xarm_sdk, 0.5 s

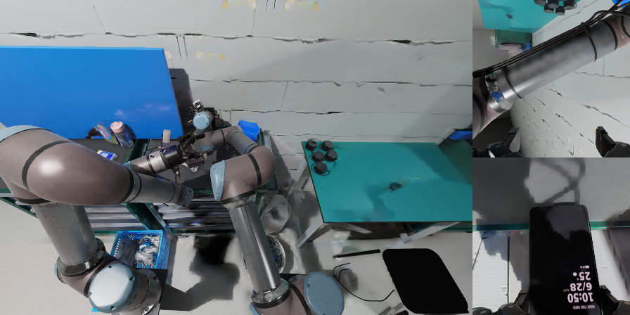R 895 144 123, 84 4 -55, -4 100 0, 78. L 454 71 355, 44 -89 11, 90 45 0, 87. Camera -53 -34 904, 62 0 -78, 3 -100 2
right.set_servo_cartesian([894.6, 143.5, 122.9, -179.9, 56.7, -177.4])
right.set_gripper_position(758)
left.set_servo_cartesian([454.4, 70.6, 354.6, 0.3, 83.4, -63.3])
left.set_gripper_position(845)

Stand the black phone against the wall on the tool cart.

right.set_servo_cartesian([895.6, 143.5, 115.9, -180.1, 56.7, -177.5])
right.set_gripper_position(365)
left.set_servo_cartesian([454.3, 70.6, 354.3, -0.5, 83.4, -64.1])
left.set_gripper_position(850)
